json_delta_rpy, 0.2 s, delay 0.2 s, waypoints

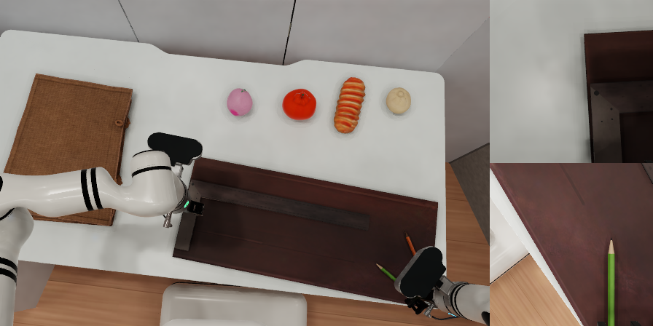R 158 -387 59, 0 -1 -100, 82 -58 1, 26. L 280 129 84, 0 0 -100, -10 -99 0, 46. Camera 177 -14 971, 24 3 -97, 11 -99 0

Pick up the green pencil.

{"right": {"position": {"x": 0.6, "y": 0.9, "z": 0.7}, "grip": 0.44}, "left": {"position": {"x": 25.5, "y": -2.4, "z": 11.1}, "rotation": {"roll": 0.2, "pitch": -1.0, "yaw": 0.4}, "grip": 0.76}}
